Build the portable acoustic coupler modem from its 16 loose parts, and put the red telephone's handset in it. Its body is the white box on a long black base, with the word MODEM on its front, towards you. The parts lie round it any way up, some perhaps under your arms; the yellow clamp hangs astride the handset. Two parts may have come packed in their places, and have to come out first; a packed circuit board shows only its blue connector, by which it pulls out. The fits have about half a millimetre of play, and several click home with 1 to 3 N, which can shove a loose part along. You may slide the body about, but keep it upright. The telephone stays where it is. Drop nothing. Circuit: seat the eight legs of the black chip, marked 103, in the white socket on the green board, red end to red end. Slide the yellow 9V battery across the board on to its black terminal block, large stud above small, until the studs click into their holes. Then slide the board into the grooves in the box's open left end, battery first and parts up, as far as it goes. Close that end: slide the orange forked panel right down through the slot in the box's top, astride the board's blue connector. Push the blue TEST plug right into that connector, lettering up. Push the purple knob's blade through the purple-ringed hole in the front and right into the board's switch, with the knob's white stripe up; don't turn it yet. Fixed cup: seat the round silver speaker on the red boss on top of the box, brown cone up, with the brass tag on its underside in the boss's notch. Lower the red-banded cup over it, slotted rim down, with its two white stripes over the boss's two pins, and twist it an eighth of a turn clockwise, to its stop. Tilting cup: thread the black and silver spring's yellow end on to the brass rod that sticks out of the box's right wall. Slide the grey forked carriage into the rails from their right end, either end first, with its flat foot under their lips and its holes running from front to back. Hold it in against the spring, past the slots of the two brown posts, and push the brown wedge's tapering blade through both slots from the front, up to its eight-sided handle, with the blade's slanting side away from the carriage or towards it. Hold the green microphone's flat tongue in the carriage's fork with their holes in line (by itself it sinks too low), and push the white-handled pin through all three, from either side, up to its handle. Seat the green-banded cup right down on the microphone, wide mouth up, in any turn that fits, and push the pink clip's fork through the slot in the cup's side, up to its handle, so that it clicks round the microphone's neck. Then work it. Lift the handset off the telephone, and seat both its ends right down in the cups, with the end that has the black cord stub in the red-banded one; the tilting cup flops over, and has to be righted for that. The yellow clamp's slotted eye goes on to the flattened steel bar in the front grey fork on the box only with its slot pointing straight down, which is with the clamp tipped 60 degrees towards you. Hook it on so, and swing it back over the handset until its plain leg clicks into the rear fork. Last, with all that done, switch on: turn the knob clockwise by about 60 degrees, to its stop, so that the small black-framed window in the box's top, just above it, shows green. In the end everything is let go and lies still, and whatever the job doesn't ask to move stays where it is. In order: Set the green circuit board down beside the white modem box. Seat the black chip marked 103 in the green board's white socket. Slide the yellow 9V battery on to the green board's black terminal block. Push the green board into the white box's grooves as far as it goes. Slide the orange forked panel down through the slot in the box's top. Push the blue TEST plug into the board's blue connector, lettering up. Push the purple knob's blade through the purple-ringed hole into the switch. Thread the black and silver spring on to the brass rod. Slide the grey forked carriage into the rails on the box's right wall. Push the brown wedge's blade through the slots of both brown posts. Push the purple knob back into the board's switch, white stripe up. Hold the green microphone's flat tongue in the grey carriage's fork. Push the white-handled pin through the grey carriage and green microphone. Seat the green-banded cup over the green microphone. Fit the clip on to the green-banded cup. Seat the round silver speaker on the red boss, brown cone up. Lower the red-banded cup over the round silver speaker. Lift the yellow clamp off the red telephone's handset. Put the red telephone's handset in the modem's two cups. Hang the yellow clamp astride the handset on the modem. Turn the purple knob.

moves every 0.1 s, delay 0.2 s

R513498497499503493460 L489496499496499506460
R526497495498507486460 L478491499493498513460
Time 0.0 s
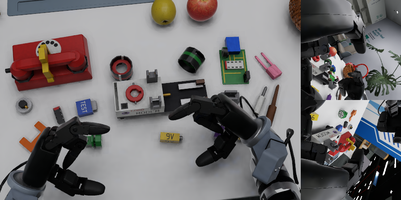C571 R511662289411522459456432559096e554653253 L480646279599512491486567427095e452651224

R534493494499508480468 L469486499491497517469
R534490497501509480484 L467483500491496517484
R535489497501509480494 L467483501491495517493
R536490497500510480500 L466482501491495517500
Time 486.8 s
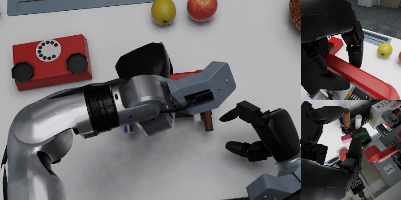C571 R530673298421557523477438575046e572644240 L508660319532595505513501401023e462619285

L503503500e501497501
L503501500
L503499500
L503498500
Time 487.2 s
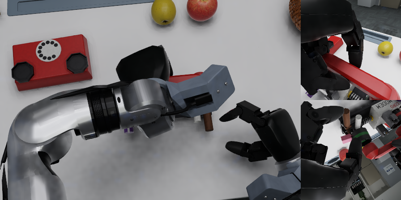C571 R530673298421557523477438575046e572644240 L508662319531595506513502401023e462619285

L503498500
L503498501
L503498501
L502498501
hold
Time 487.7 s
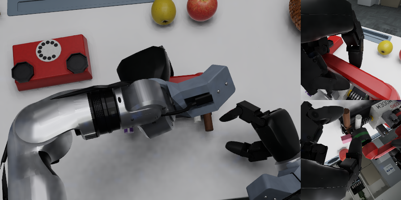C571 R530673298421557523477438575046e572644240 L508661319532595505513501401023e462619285

hold
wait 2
L500502500
L499503500
L499505500
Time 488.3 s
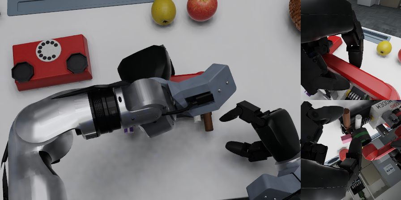C571 R530673298421557523477438575046e572644240 L508661319533594506513501401023e462619285

L499506499
L498508499499501500490
L498508498
L497507499
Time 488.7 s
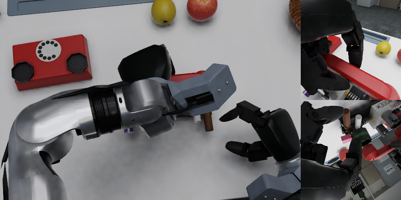C571 R530673298421557523477438575046e572644240 L509662319533594506512502401023e462619285

L497506498
L496506498
L496506498
L496506498
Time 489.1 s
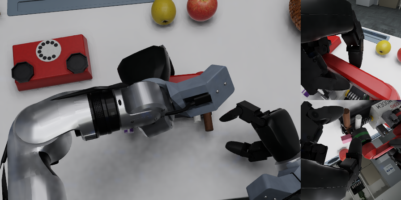C571 R530673298421557523477438575046e572644240 L508663319533594506512502401023e462620285

L496505498
L496506498
L496506498
L497506497
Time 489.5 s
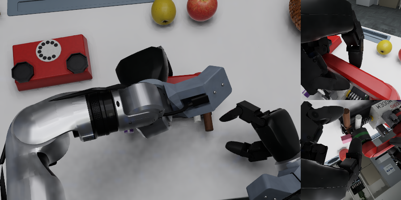C571 R530673298421557523477438575046e572644240 L507663319533594506512502401023e461620284

L497506497
L498507498
L498507498
L498506498
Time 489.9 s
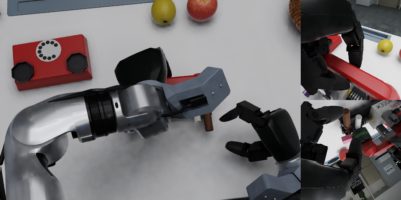C571 R530673298421557523477438575046e572644240 L507664319534594506511502401023e461620284

L498505498
L498505498
L498505497
L498505497e499507498
L498504498
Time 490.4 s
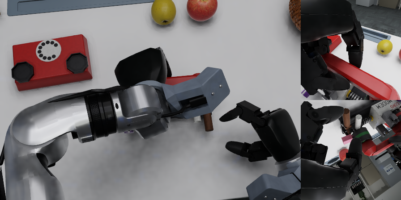C571 R530673298421557523477438575046e572644240 L507664319534594506512503401023e460621284

hold
L501496502
L501497501
L501498501
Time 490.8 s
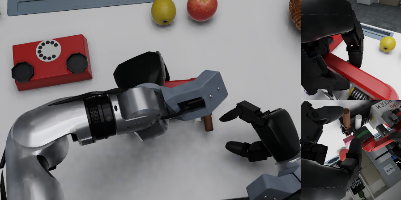C571 R530673298421557523477438575046e572644240 L506666318533594504512500401023e460622284

L501498501
hold
hold
hold
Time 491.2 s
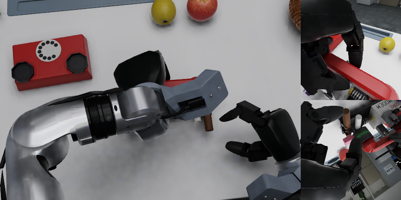C571 R530673298421557523477438575046e572644240 L506666319533594505512501401023e460622284

L500501500
L500503500
L500504499499500500490
L499506499
L498507499497499499490
L498508498497499499490
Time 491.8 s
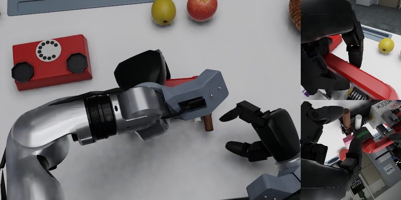C571 R530673298421557523477438575046e572644240 L507666319533594505511502401023e460622284

L498508498497499499490
L497509498497499499490
L497509498497499500490
L498509497497499500490
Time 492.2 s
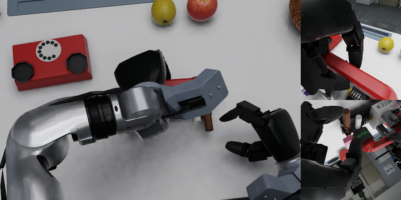C571 R530673298421557523477438575046e572644240 L507666319534594505511501401023e460622284

L498509496497499500490
L498509496497499500490
L498509496497499500490
L498509496497499500490
L498509496497499500490
L498509496497499500490
L498509496497499500490
L498509496497499500490
L498509496497499500490
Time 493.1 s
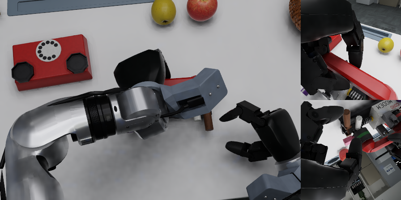C571 R530673298421557523477438575046e572644240 L507666319535594506512502401023e460623284

L498509496497499501490
L498509496497499501490
L498508496496499500490
L498507497496499499490
L498506497496499499490
L498504498497499499490
L498502499498499498490
